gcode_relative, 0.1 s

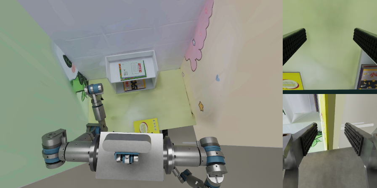R 65 -153 1, 80 58 -16, -17 -3 -98, 49. L 346 310 160, -1 0 -100, 99 17 -1, 81. Camera 55 -48 1349, 32 2 -95, 4 -100 -1

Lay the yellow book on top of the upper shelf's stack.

T1 G91 G1 X9.9 Y6.8 Z-0.8 A0.0 B0.0 C0.0 S49.9
T2 G91 G1 X0.0 Y0.0 Z0.0 A0.0 B0.0 C0.0 S80.2
